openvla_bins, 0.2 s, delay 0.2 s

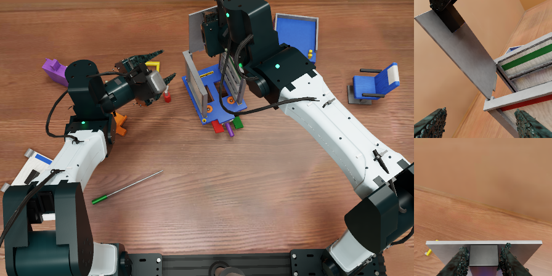R 13 -245 701, -37 -63 68, 92 -36 17, 22. L -90 -158 757, 78 -54 32, 44 83 34, 49. Camera 899, 0 -33 -95

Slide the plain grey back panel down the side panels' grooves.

126 129 128 130 132 127 56 128 128 128 128 128 128 141
